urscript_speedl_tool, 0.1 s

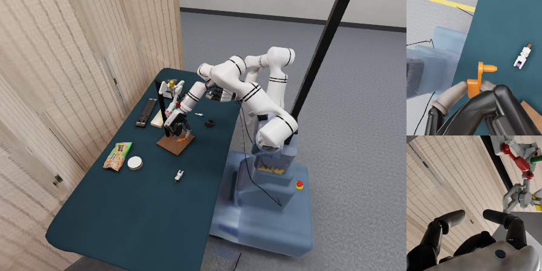R 18 783 943, -99 -3 11, -7 -53 -85, 25, tips 14 95 119, 4 120 150, -8 77 94, -25 82 78, -43 76 77. L -91 802 656, 43 84 -32, -90 43 -9, 16, tips 17 96 113, 44 112 139, 34 76 79, 51 74 70, 61 81 51. Camera 1053, 0 76 64, 100 0 0

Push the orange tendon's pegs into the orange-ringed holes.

speedl(in_tool([0.040, 0.104, 0.006, -0.40, -0.28, -0.44]), a=5) # right
rq_move(174) # right
set_thumb([0.000, 0.000, 0.000]) # right
set_index([0.000, 0.000, 0.000]) # right
set_middle([0.000, 0.000, 0.000]) # right
set_ring([0.000, 0.000, 0.000]) # right
set_little([0.000, 0.000, 0.000]) # right
speedl(in_tool([0.029, -0.166, -0.163, -0.49, 0.15, -0.42]), a=5) # left
rq_move(255) # left
set_thumb([0.000, 0.000, 0.000]) # left
set_index([0.000, 0.000, 0.000]) # left
set_middle([0.000, 0.000, 0.000]) # left
set_ring([0.000, 0.000, 0.000]) # left
set_little([0.000, 0.000, 0.000]) # left
